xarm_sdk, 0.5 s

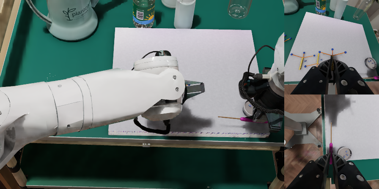R 520 -230 63, 8 12 -99, 100 -1 8, 8. L 559 -43 86, 51 -17 -84, 4 -97 22, 4. Camera 26 14 870, 56 1 -83, 4 -100 1
right.set_servo_cartesian([520.4, -229.8, 62.9, 175.3, -6.9, 90.1])
right.set_gripper_position(82)
left.set_servo_cartesian([558.6, -42.9, 85.8, 165.2, -29.6, 10.0])
left.set_gripper_position(39)

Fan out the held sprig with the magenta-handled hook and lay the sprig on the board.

right.set_servo_cartesian([517.0, -235.9, 48.0, 180.2, -0.2, 91.1])
right.set_gripper_position(0)
left.set_servo_cartesian([554.6, -53.4, 65.3, 175.9, -30.1, 4.2])
left.set_gripper_position(0)
